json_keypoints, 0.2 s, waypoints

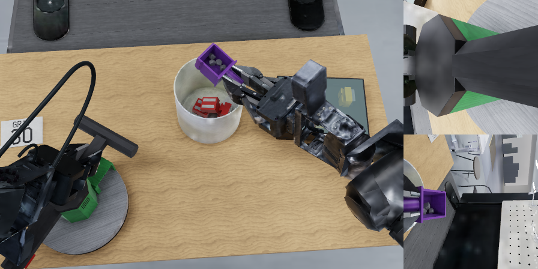R 514 -98 189, 69 69 -22, 70 -71 -1, 18. L 411 158 140, 56 -38 -74, 56 83 0, 20. Camera 121 -14 895, 39 -3 -92, -7 -100 0
{"right": {"points": [431.0, -180.8, 214.8, 500.7, -84.7, 188.9, 527.5, -111.8, 188.6]}, "left": {"points": [344.2, 203.7, 228.6, 422.1, 174.9, 139.8, 399.5, 141.7, 139.8]}}

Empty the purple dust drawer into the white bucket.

{"right": {"points": [433.2, -180.6, 215.7, 508.5, -90.3, 189.4, 522.7, -104.4, 189.3]}, "left": {"points": [343.1, 204.1, 227.1, 415.9, 166.2, 138.9, 404.6, 149.7, 139.0]}}
